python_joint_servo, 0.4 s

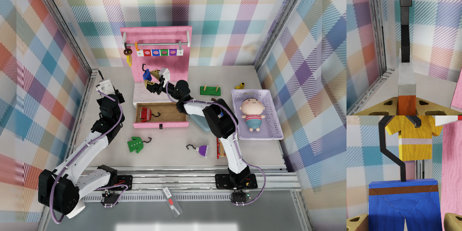R joints 37 129 85 62 -27 9, 454 119 261, 42 87 26, 90 -43 -2, 54. L joints -21 60 42 12 -45 -4, 353 294 312, 91 40 -8, 40 -91 1, 10. Camera -161 1 954, 50 0 -87, -1 -100 -1
right.servo_j([0.641, 2.252, 1.476, 1.078, -0.476, 0.156])
right.gripper.move(0.054)
left.servo_j([-0.372, 1.050, 0.737, 0.216, -0.792, -0.067])
left.gripper.move(0.010)

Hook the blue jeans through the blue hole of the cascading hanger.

right.servo_j([0.634, 2.241, 1.495, 1.116, -0.447, 0.164])
right.gripper.move(0.014)
left.gripper.move(0.000)
